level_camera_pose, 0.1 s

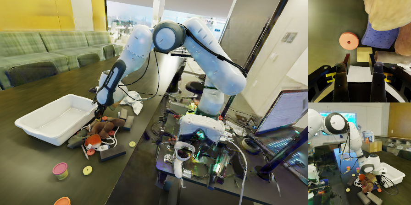R -295 595 686, -25 97 4, -16 0 -99, 40. Camera 634, 8 53 85, 99 -15 0
R426649422475597504484500401040

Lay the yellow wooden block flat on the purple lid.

R424650421475597504484500401040
